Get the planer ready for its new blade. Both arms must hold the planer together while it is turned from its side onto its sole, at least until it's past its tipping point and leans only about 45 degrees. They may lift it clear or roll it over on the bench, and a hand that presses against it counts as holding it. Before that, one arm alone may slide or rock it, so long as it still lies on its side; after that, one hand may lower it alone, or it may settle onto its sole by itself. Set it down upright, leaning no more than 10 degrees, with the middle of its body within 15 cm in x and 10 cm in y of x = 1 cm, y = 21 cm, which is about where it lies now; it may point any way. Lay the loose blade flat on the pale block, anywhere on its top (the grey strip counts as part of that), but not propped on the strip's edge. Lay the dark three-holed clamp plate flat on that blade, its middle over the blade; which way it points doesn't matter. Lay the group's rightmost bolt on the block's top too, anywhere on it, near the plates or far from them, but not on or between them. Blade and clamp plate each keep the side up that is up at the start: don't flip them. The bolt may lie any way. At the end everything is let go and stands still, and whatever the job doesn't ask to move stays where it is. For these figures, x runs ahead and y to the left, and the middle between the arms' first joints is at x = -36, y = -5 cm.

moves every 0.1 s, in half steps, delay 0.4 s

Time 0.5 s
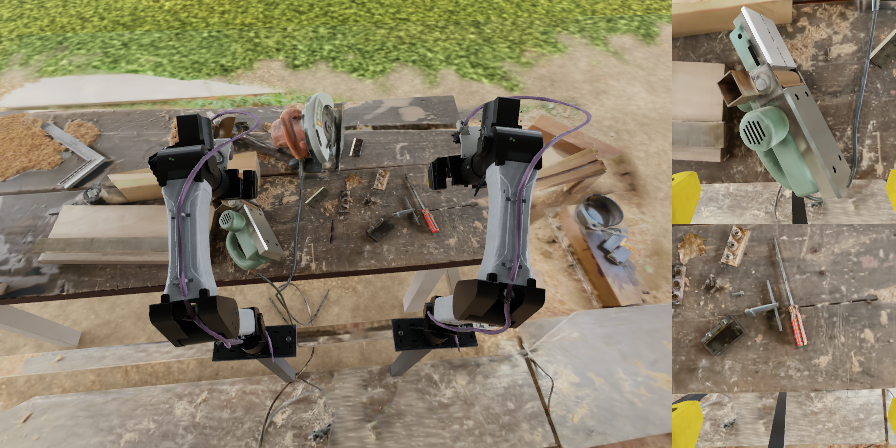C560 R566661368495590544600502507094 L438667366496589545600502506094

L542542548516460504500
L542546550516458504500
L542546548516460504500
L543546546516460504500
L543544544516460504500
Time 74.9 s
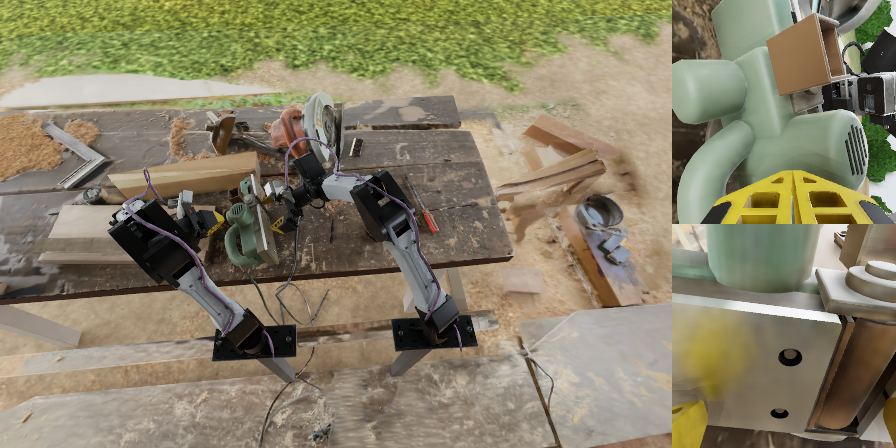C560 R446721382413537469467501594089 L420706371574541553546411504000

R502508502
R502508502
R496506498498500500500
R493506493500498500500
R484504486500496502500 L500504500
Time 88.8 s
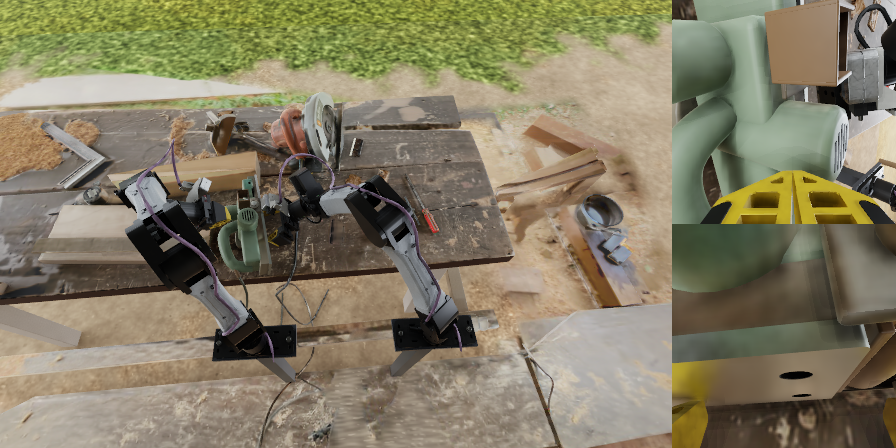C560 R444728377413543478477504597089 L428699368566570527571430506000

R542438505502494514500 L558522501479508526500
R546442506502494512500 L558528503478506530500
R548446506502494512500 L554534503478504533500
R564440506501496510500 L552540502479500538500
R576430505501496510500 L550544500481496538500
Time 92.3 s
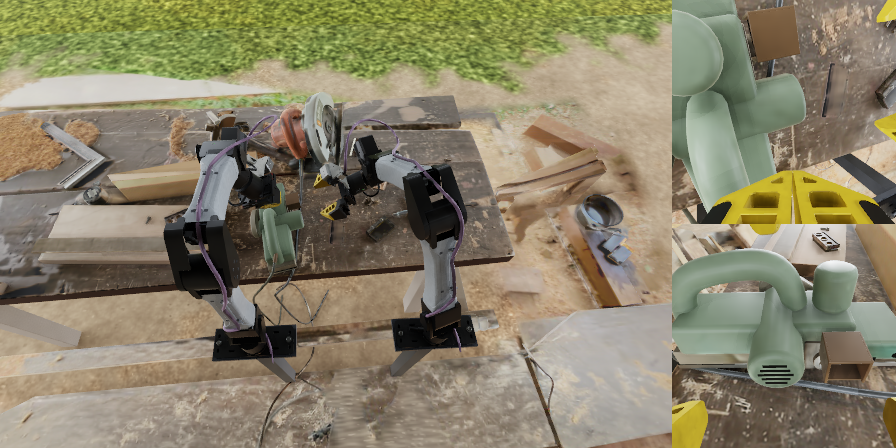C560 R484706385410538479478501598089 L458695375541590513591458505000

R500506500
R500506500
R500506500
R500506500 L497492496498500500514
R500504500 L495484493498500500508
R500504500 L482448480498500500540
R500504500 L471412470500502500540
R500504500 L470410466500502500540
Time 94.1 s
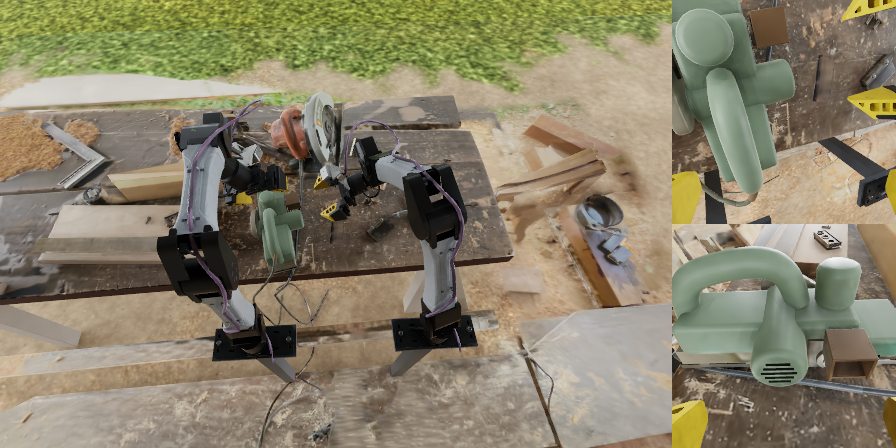C560 R484706385410538479478502598089 L454680371540590514591459504094

hold
hold
hold
hold
hold
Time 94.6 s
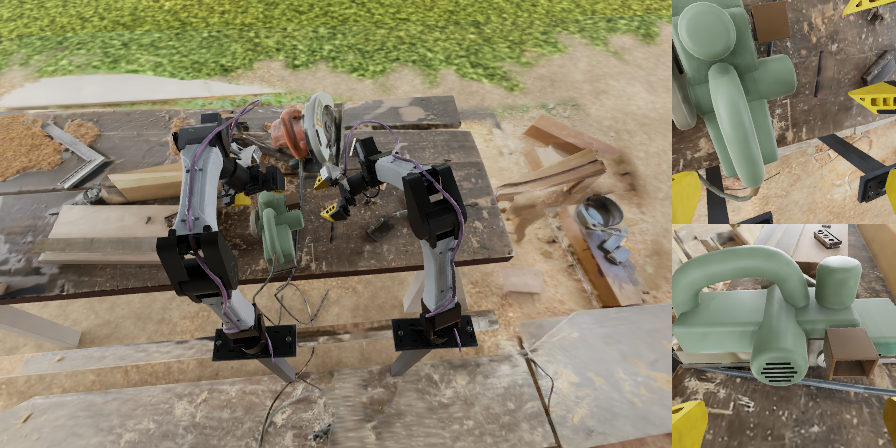C560 R484707385410538479478502598089 L453680370540591513591459504094

hold
hold
hold
hold
hold
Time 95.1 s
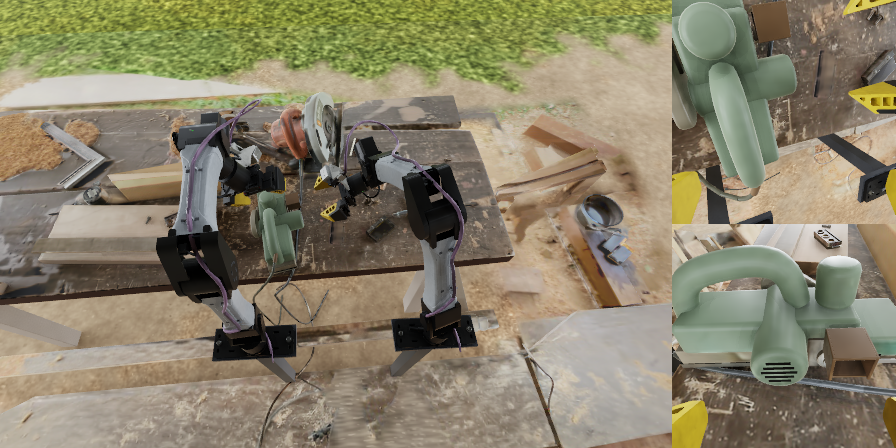C560 R484707385410538479478502598089 L453680370540591513591459504094

hold
hold
hold
hold
hold
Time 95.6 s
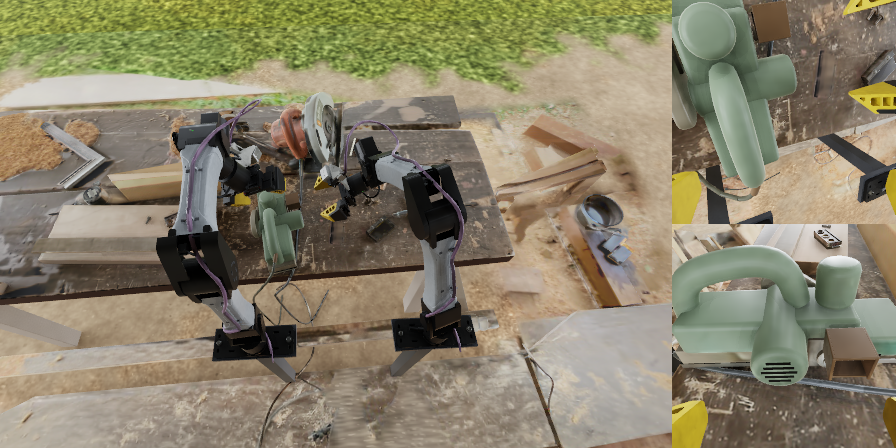C560 R484707385410538479478502598089 L453680370540591513591459504094

done
